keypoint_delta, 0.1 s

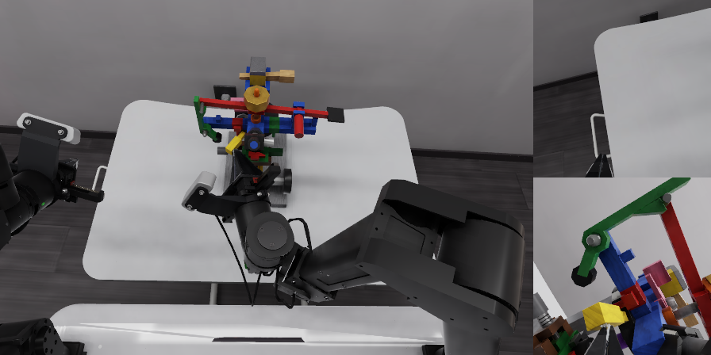R -34 496 313, -26 -1 97, 49 -86 13, 0. L -315 515 305, 5 60 79, 96 19 -21, 0. Camera 700, 3 88 48, 100 -3 0

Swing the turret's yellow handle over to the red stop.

R483499501523502506523502504 L500500500500500500500500500
